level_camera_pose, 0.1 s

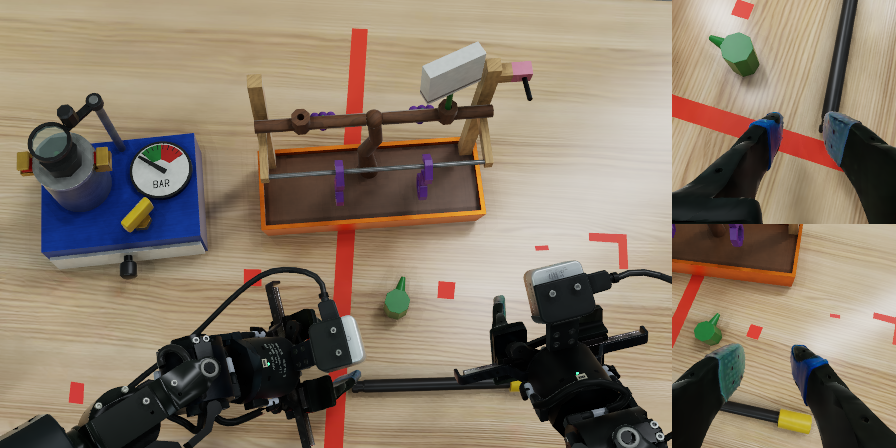R 171 761 190, -17 64 75, 97 0 23, 28. L 13 859 152, 69 70 20, 25 4 -97, 27. Camera 910, 0 94 33, 100 0 0
R543690297483564575597500523028 L503715288569570520525504403027

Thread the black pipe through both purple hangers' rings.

R543690297482564575597500523028 L505716286568572513516503401028
